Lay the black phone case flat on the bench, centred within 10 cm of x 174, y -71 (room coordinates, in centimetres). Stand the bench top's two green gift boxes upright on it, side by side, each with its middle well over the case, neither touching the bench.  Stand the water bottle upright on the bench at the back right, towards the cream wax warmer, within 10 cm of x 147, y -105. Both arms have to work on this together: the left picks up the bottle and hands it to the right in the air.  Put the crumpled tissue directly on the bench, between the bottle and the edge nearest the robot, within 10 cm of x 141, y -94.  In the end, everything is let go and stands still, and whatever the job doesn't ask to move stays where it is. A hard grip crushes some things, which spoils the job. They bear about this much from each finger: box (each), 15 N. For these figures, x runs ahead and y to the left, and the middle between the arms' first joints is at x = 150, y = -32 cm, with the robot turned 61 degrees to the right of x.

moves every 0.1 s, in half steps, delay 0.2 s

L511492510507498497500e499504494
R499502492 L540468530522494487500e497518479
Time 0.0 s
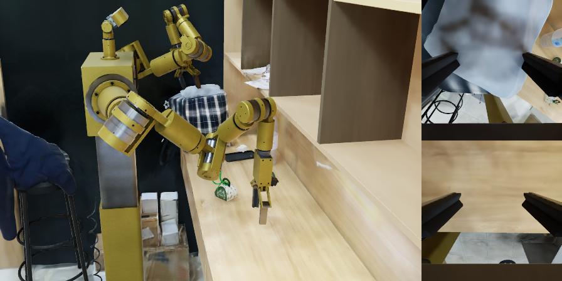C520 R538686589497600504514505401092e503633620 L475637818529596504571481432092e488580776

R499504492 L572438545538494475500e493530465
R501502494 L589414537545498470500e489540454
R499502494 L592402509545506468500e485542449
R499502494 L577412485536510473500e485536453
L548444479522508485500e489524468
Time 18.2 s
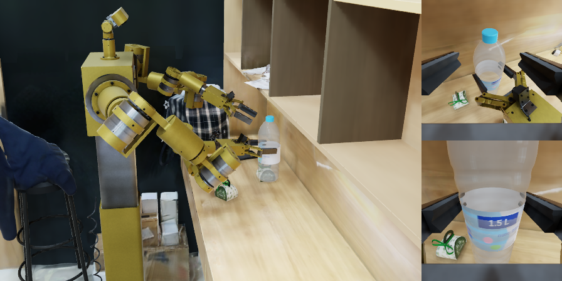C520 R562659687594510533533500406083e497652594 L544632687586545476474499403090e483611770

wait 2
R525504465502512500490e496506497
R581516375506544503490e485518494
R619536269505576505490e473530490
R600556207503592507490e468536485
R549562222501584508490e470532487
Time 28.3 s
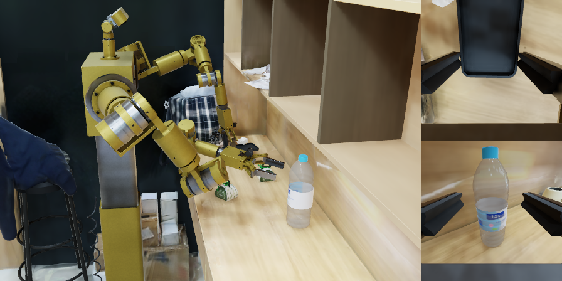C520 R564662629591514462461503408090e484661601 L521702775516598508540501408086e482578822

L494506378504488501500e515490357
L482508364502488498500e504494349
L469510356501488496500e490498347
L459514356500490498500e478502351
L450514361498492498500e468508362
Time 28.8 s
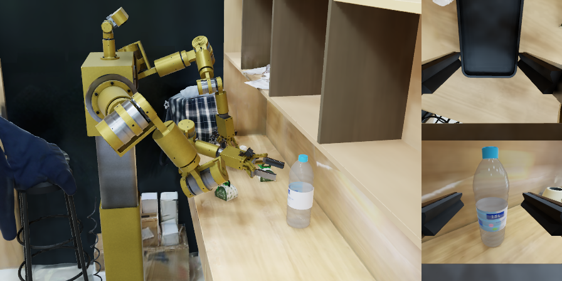C520 R564662629591514462461503408090e484661601 L519703742514598512553502415086e485575787

L444514372498494498500e463510381
L443514393498496500500e462512401
L451512418498496500500e468510429
L471508453e480506459
L487504480e490500482
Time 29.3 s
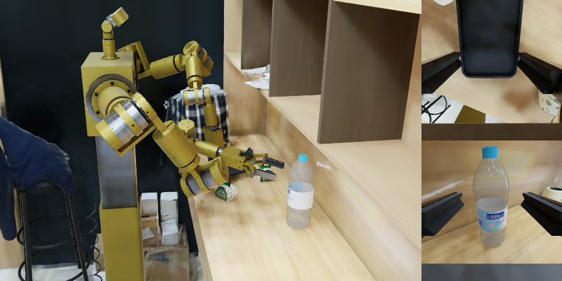C520 R564662629591514462461503408090e484661601 L507707715514598511559501419086e479577760

L497502495
hold
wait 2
L500510500e502506500
L500532500e503518496
L498538500e503522494
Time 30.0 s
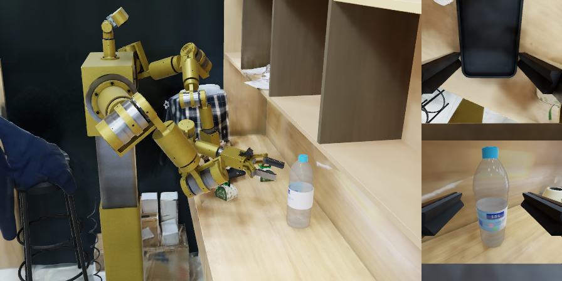C520 R564662629591514462461503408090e484661601 L504708710514598511559501420086e476578755

L496520501e502510498
L498506502
hold
hold
hold
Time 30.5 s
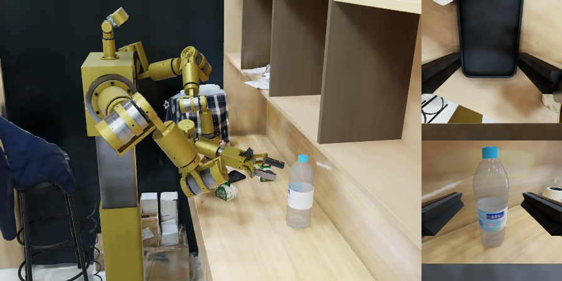C520 R564662629591514462461503408090e484661601 L504713710514598511559500420086e477581754

L500500500498500500514
L500500500498500500505
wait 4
L496482497
L495462495
L493440493
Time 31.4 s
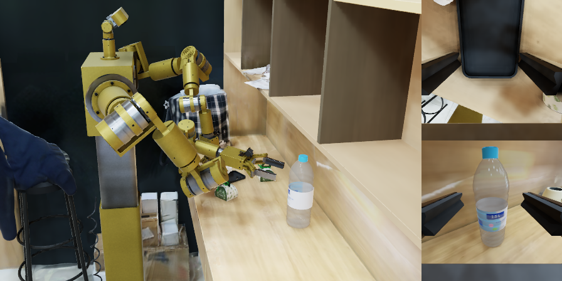C520 R564662629591514462461503408090e484661601 L504712710514599510559500420089e477580755

L491426491e501472518
L495434491e505482519
L494452489
L497476493
L500492498
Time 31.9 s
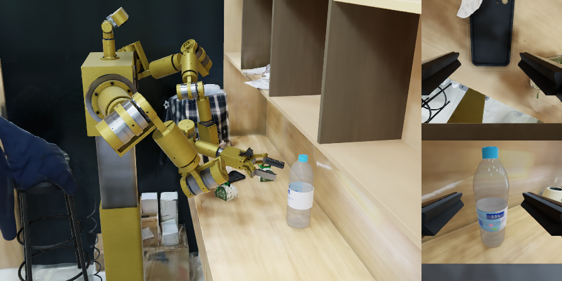C520 R564662629591514462461503408090e484661601 L502698709514599510559500420089e477574758

hold
hold
L524500504501504496500e502504502
L583496512502518486500e510508514
L646490528506534475500e518512527
L679484545511542467500e525516538
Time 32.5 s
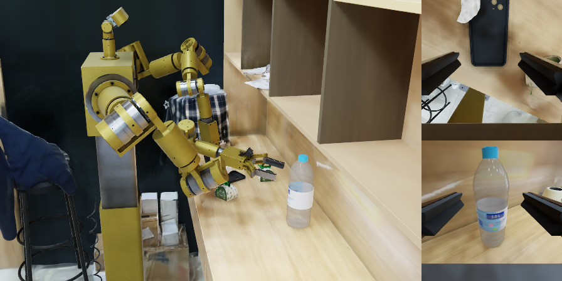C520 R564662629591514462461503408090e484661601 L509695709519598510553498415089e477573760

L678480555515542468500e524518542
L646482554516536474500e521518537
L589488537513522484500e513512524
L534496519505508495500e505506509
L506500503
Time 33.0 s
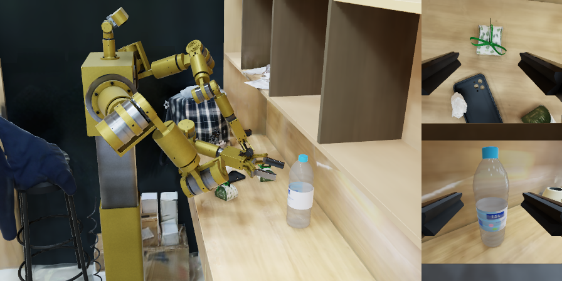C520 R564662629591514462461503408090e484661601 L547691719545589509522498402089e482576767

hold
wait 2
R501504508500498502500e500498502
R502514527499492508500e501496508
R500528553496486516500e502494514
R498538579495480521500e503490523
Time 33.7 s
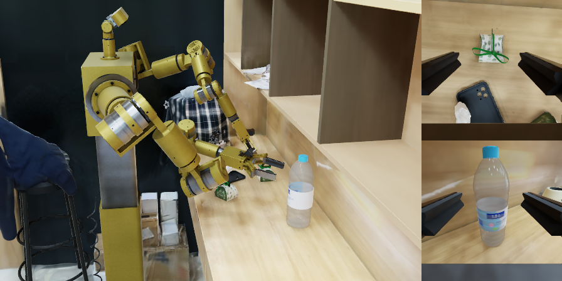C520 R564663631592516464463501407090e485660602 L549691721547588509520499402089e482577769

R491548604494472525500e502486527
R480554624494466529500e504484529
R465558638493462531500e503482533
R449554650495456534500e503478535
R432552656495454534500e503478535
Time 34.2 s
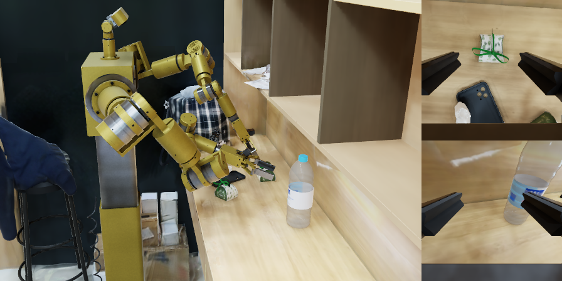C520 R561676656592535485488490401090e485657607 L549691720547588509520499402089e482577769

R414544655497452532500e501476536
R399536653500450530500e501476535
R388526641500452528500e501476535
R384516628500456526500e499474534
R384506612501458522500e497476532
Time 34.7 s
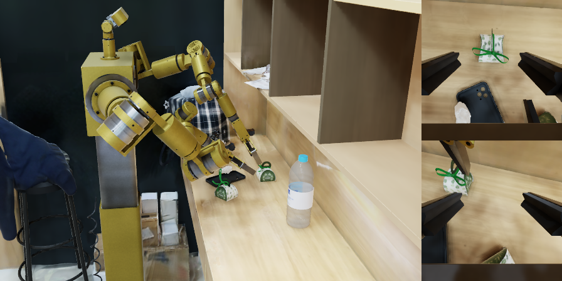C520 R535690699573564524540489409090e485651616 L549691720547588509520499402089e482577769

R391500593501464518500e498480526
R409496571504470517500e497484520
R430492552502478512500e500488514
R462494527501488506500e499492510
R486496512e499498504
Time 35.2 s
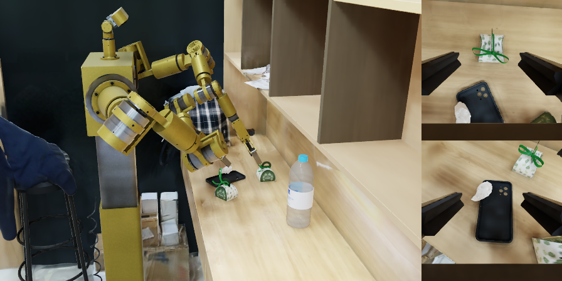C520 R509691721550575544567499425090e485647622 L549691720547588509520499402089e482577769

hold
hold
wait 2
R511512510e498502500
R534542529e494506499
R549568538e494508499
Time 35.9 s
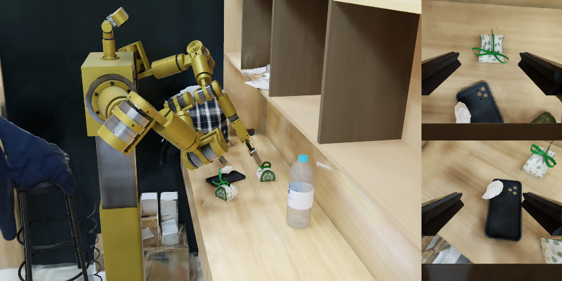C520 R508691724548575546569500427090e485646623 L549691720547588509520499402089e482577769

R541562524e494506497
R517530507e498504500
R504508499
hold
hold
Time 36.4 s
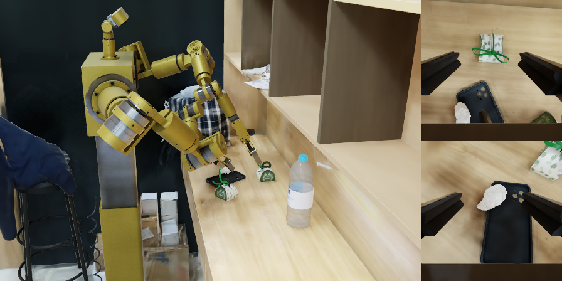C520 R516701730548575546569500427090e484647623 L549691720547588509520499402089e482577769

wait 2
R503508505
R509514507
R509516507500500500492
R509516509500500500492
R505510505500500500484
R502502500500500500484
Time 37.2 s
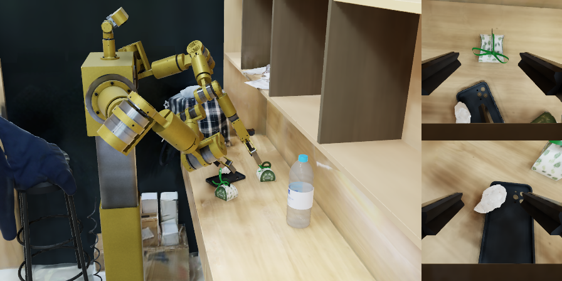C520 R518705732548574546569500427083e484647623 L549691720547588509520499402089e482577769

R500500500500500500484
R500500502500500500484
R500500502500500500484
R500500500500500500484
R500500500500500500484
